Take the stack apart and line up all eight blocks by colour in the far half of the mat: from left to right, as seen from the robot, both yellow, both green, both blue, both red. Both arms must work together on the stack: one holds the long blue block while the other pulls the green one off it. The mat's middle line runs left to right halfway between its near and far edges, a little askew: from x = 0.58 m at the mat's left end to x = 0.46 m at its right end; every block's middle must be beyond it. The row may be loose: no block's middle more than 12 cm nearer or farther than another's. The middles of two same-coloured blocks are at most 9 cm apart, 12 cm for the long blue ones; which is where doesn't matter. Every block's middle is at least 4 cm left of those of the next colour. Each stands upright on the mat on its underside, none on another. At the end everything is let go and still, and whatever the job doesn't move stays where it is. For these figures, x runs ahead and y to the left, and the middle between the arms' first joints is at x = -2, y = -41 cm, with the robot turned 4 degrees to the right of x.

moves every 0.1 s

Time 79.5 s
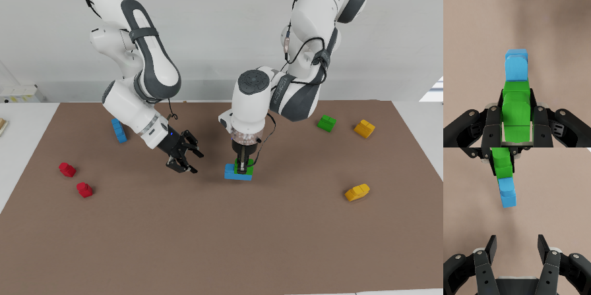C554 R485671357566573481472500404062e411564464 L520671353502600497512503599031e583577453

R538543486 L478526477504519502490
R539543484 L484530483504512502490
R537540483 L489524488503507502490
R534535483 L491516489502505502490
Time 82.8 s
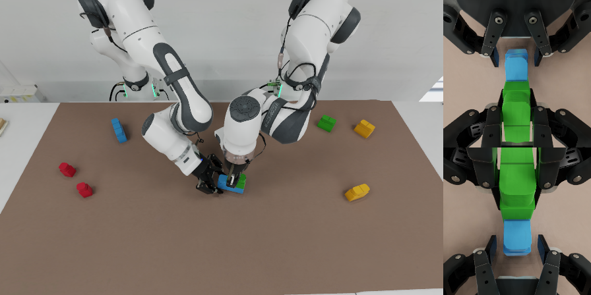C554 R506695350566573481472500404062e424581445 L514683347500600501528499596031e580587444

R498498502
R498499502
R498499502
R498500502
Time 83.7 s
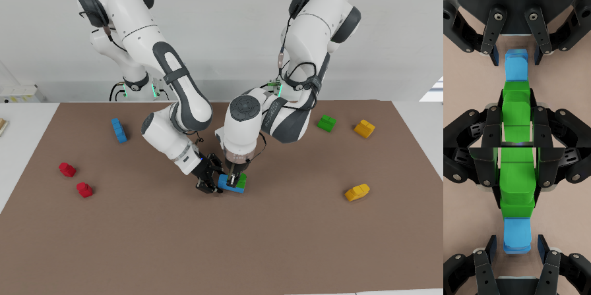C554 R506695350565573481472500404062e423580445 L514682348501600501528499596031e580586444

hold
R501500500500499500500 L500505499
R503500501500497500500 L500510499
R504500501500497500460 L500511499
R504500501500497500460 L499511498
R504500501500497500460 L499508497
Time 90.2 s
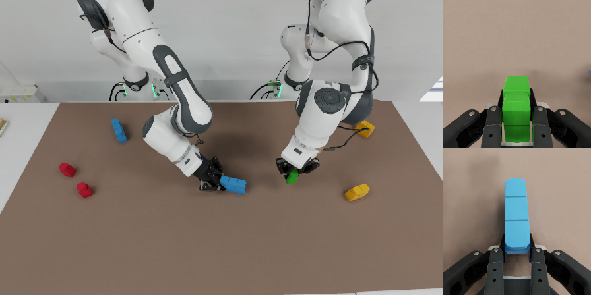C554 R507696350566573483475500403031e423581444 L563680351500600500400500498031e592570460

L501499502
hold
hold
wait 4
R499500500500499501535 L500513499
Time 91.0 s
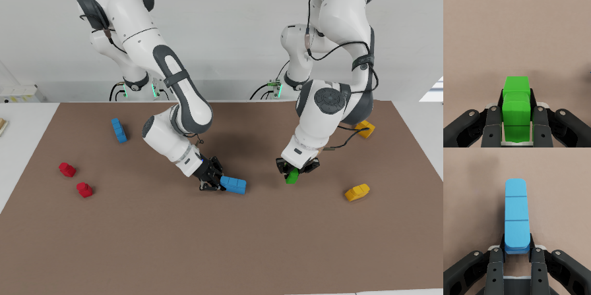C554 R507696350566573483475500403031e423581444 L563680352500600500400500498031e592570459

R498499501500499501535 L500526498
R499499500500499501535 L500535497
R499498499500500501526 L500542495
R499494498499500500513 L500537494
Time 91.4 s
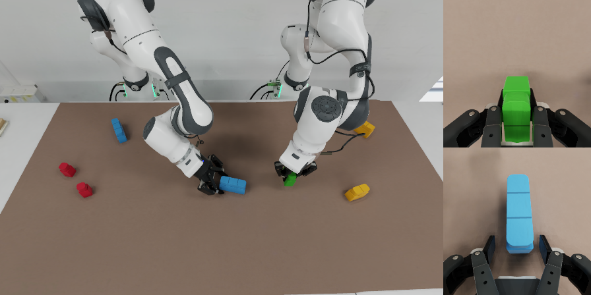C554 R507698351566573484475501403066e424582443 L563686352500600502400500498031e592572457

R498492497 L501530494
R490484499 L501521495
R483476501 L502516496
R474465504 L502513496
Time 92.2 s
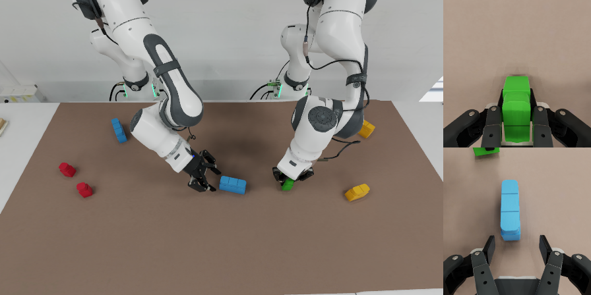C554 R499688350565574483474501403066e419576449 L563693352500600503400500498036e591574454

R477454520501505505500 L502511497497500500535
R471459525501507506500 L502509496497500500525
R464466529501508507500 L502508497497500500512
R455476532502509508500 L500497499
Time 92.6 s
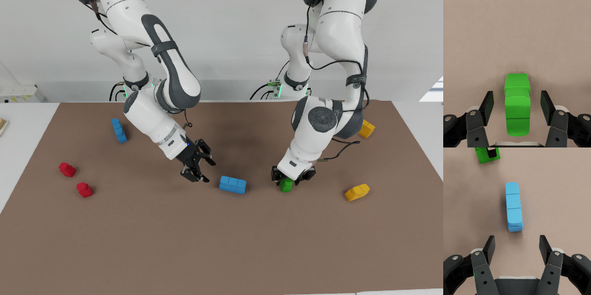C554 R493679354560578481468502405066e416569457 L563693351500600502400500498066e591574454

R451483533502510509500 L499487501
R449487534502510509500 L499472501
R449489534501510508500 L499458502
R462489528500507506500 L499464503
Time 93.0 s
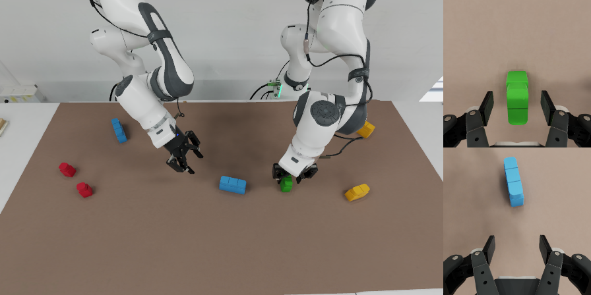C554 R481678360551583479460502409066e412564465 L563686351500600500400500498066e592573456

R463489527500507506500 L505465512500496499500
R462489527500508506500 L511468521500492500500
R467489522500507505500 L511477520500492500500
R464489525500507505500 L518484529500490500500
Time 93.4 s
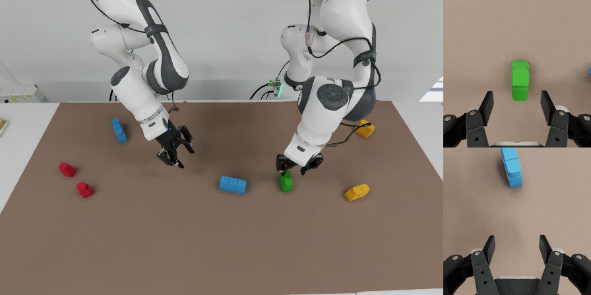C554 R473678366545587479454502411066e409561472 L564677353500600500400500493066e593569462

R460488527501508506500 L525491537500489500500
R454489530501509506500 L531497544500487500500
R451488532501510507500 L534499548499486500500
R449488533501510507500 L534499549498485500500
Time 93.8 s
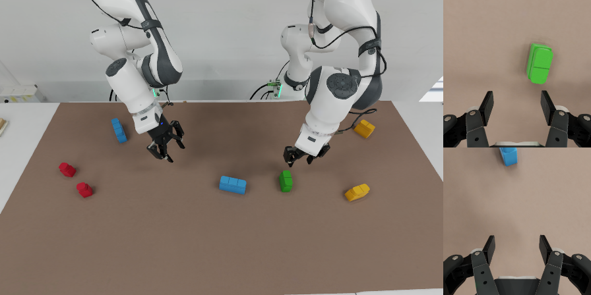C554 R462678371537591479446502416066e405559478 L572675363501600503402501481066e595564470

R449488534502511506500 L533499548497485501500
R449488534502510506500 L532500548497485501500
R449489535503510506500 L532500547497485501500
R449489535503510506500 L532501546497485500500
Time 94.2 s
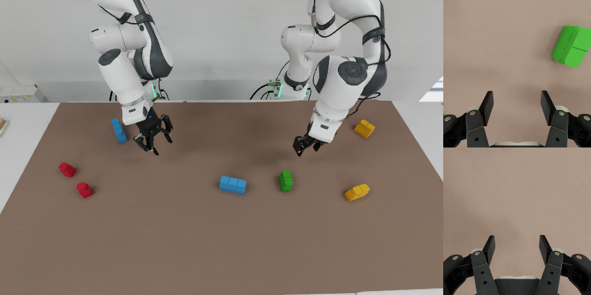C554 R451678377529593479439501421066e401557486 L580675374500600504405501469066e597561480

R450489535503510506500 L531501545496485500500
R452489535503510506500 L531500545496485500500
R453490535504510506500 L531500545496484500500
R453490535504509506500 L531500545496484500500
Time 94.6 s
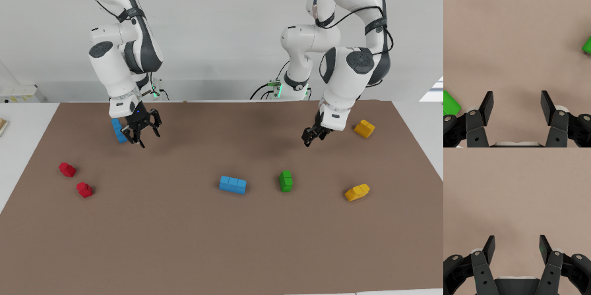C554 R436677386520596483430502428066e398556495 L590675387500600504411502454066e599558493

R453490534504509506500 L531500545496485500500
R453491534503510506500 L531500544496485500500
R453491534503510506500 L530499544495485500500
R453492534503510506500 L530499544495485500500
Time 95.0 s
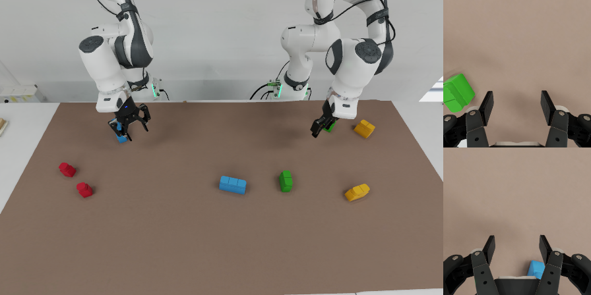C554 R423677393513598488424502435066e397557503 L599675399500600504419503441066e600557504

R453492534504510506500 L530499544495485500500
R454492534504510506500 L531499544495485500500
R455492533504509506500 L531500544496485499500
R467492526501506504500 L522500533496489499500
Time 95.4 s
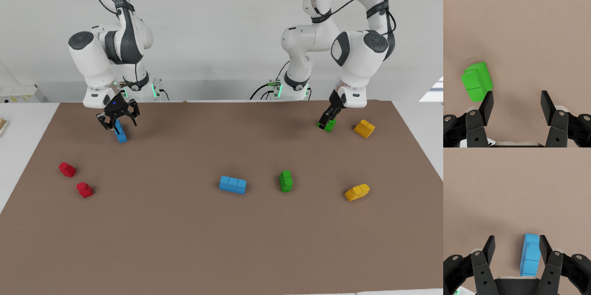C554 R411677400507600494418502443066e397557510 L608675410499600503428501430066e599558516

R470494524501506504500 L521501531496490499500
R472496523501506504500 L519501528497491498500
R472497523501506504500 L520502527497491498500
R478497519500504503500 L517501523497493498500
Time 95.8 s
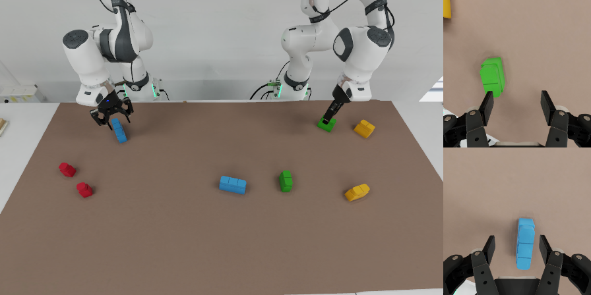C554 R404677405503600497415501448066e398558513 L612676417498600502434500424066e598560523

R481499517500504502500 L515504520498494497500
R484500515500503502500 L513505518498494497500
R485501514500503502500 L512507516498495497500
R486502513500503502500 L512507514498495497500
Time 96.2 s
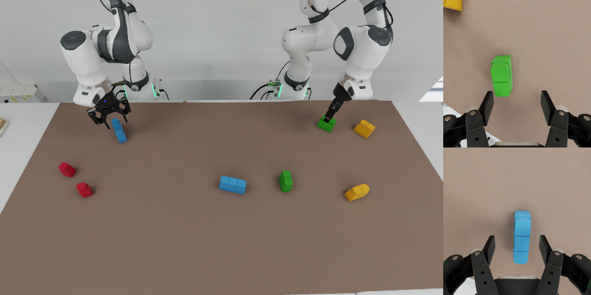C554 R400679407502600500413501450066e398558513 L614677420497600503438500421066e598561526

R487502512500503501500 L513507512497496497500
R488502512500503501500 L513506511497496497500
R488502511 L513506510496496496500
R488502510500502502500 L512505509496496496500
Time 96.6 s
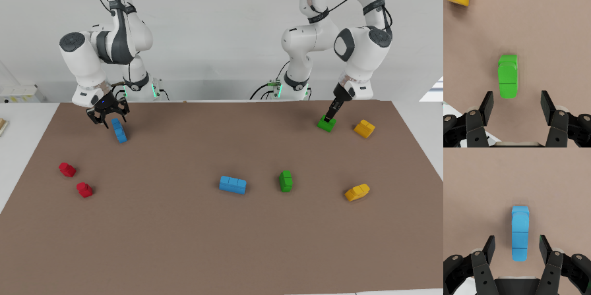C554 R398680409501600501412501452066e399558513 L615679423497600504441501419066e597561526

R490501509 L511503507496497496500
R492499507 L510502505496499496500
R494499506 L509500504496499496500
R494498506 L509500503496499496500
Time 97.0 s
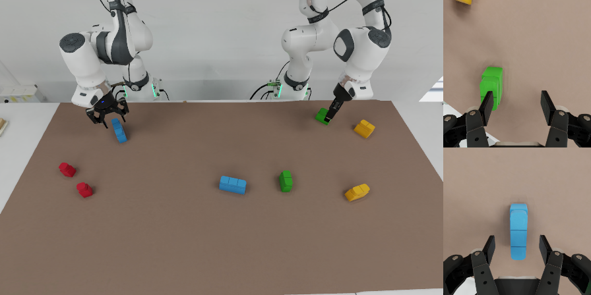C554 R398680409500600501412501453066e399558513 L616680423497600504442501418066e597561527

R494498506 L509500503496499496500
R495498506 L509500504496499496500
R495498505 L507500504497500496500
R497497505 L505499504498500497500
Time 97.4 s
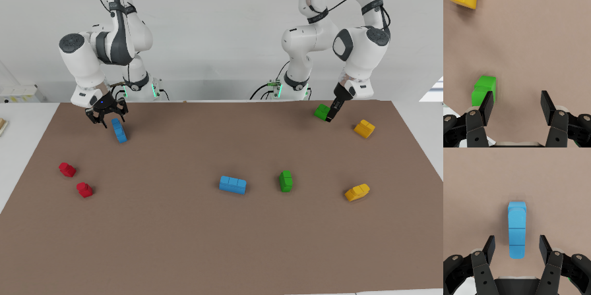C554 R396681410500600502411501454066e399558514 L617680424499600501443500418066e596562529

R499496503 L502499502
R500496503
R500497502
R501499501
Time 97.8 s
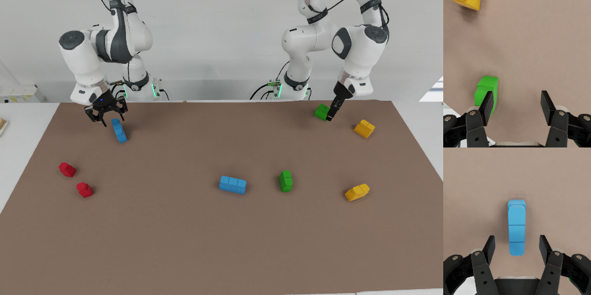C554 R396680411500600500411500454066e399559516 L618680425500600500443500418066e596562531

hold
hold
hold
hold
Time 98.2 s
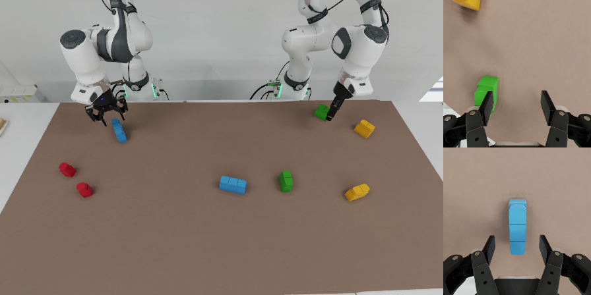C554 R396680411499600500411499454066e399559517 L618680425500600500443500418066e596562531

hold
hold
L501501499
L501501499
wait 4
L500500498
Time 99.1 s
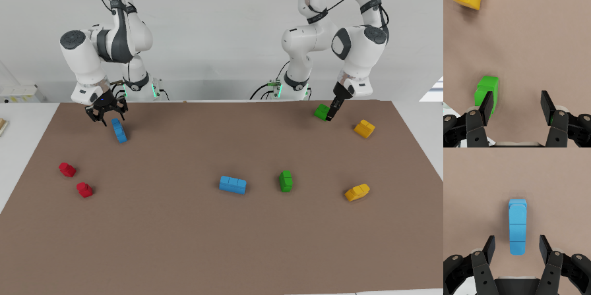C554 R396680411499600501412500453066e399559517 L618680425500600500443500418066e596562530

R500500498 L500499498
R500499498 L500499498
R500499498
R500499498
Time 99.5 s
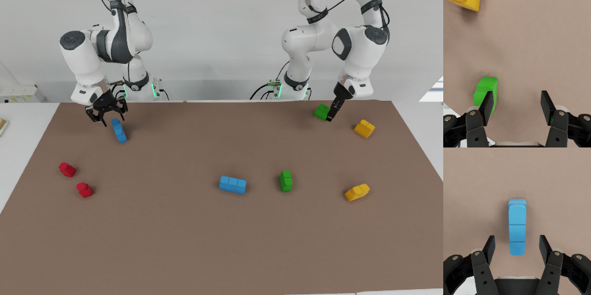C554 R396680411499600501412500453066e399559516 L618680424500600500443501418066e596562530

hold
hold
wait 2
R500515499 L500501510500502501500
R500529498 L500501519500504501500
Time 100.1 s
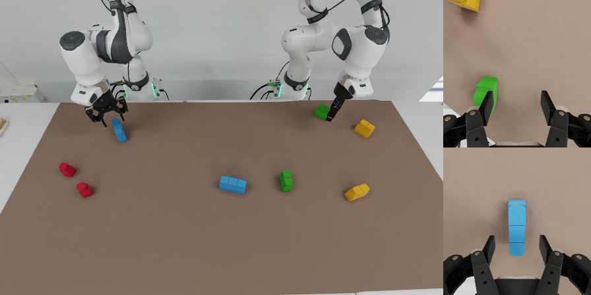C554 R396681411499600501412500453066e399558514 L618680424500600500443501418066e596562530

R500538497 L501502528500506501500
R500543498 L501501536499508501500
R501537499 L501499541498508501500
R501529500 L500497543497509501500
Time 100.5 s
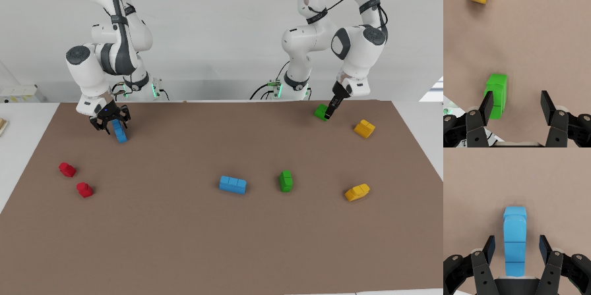C554 R396690410500600501412500453066e399557506 L619682430500600503439503420066e595563533

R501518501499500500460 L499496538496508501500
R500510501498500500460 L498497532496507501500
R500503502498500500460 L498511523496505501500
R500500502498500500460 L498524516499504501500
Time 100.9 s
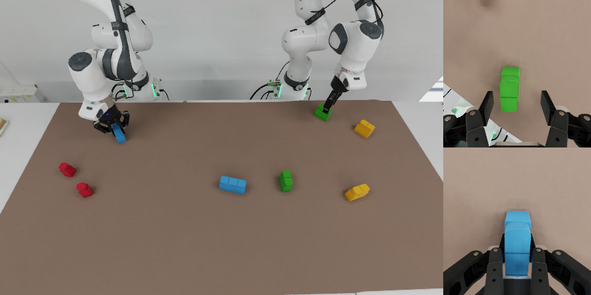C554 R396695409500600502412501453032e399556500 L620682438501600503436503423066e595568543

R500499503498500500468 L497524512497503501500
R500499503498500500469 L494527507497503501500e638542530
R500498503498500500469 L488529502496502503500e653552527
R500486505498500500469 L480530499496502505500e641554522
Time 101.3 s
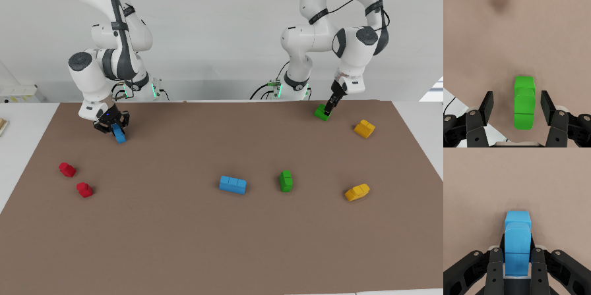C554 R396695409500600502412501453031e399556501 L625689440506600503435506424066e612570545

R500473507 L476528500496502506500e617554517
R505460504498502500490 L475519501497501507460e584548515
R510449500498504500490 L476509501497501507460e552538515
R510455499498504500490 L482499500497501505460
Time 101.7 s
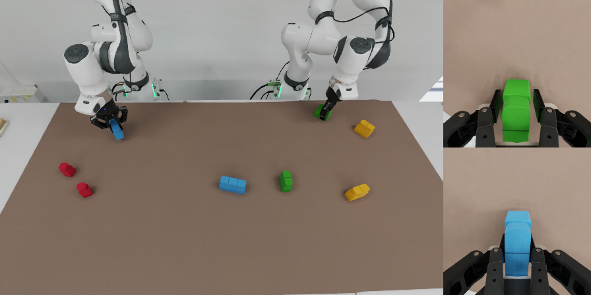C554 R396687409500600501411500454031e399557507 L621696440503600502434503425039e635578545

R521463493498506500490 L489496501497501503460
R531473487499507499490 L489496503498501503469
R532482488500506499490 L489496503498501503469
R538488484501506499490 L488495502498501504469
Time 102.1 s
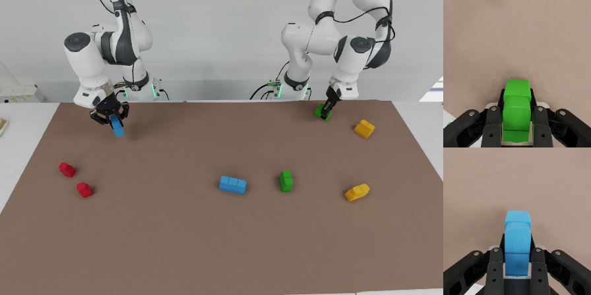C554 R402678405498600499410498457031e400558511 L621696440503600502434504425031e636580546

R542494480501507498490 L487495500497501504490
R538498481502506498490 L489495498497501503490e516521512
R541501478502507498490 L491485499497501502490e514526518
R543502476502507498490 L491475500
